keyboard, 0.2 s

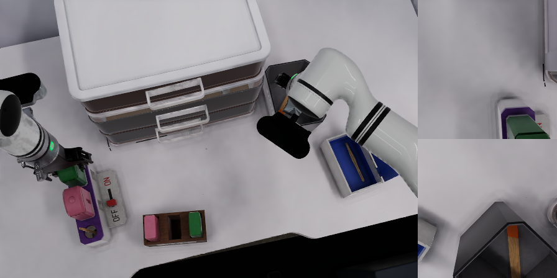R 178 856 348, 10 92 37, -84 -13 53, 57. L -267 829 182, 0 100 1, 96 0 28, 46. Camera 978, 0 96 28, 100 0 0

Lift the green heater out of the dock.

L> f7 x5
